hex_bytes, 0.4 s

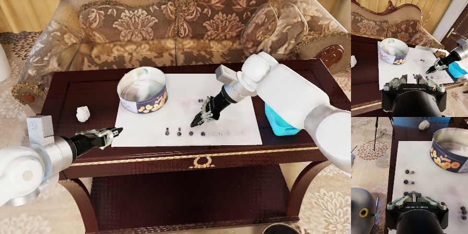R 62 729 601, -59 81 -1, -1 0 100, 9. L -164 596 473, 47 50 73, 88 -37 -31, 24. Camera 765, 0 75 66, 100 0 0

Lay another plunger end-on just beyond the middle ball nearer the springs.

7A97ED8837FD804803FFF800800800800800800C1E
